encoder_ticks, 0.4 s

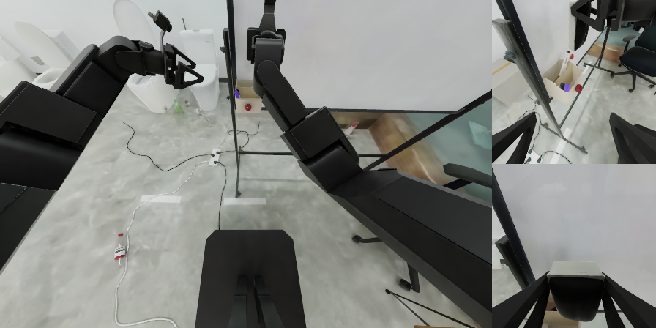R joints -50 -4 36 -76 -5 -39 45, 774 -33 1156, 99 -5 -16, -5 -100 -2, 54. L joints 57 -38 -41 64 69 -52 -42, 692 185 1104, 39 -82 -42, -90 -43 -1, 85. Torso joints 40. Base. Camera 218 26 1337, 50 0 -87, 0 -100 0
1483,2003,2460,1186,1996,1603,2557,54,2699,1615,1584,2776,2828,1454,1568,85,40,0,0,2048

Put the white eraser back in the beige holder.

1513,1988,2489,1217,1983,1582,2500,13,2699,1615,1584,2776,2828,1454,1568,85,40,0,0,2048
